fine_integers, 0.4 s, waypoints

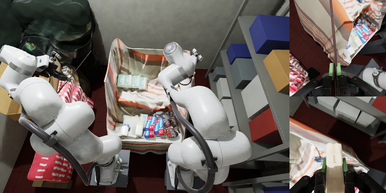R 479 -252 400, 25 -46 -85, -86 -51 1, 33. L 388 485 416, 19 -52 -83, -61 -73 31, 9. Camera -193 -9 1240, 51 3 -86, 5 -100 0
47891,-25211,39978,24148,-13788,6716,3311,38823,48458,41580,25143,-8070,4908,929

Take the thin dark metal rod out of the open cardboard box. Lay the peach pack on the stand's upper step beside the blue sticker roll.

54366,-17024,26342,25007,-11813,8168,43,39114,37278,42557,22426,-10649,7546,44
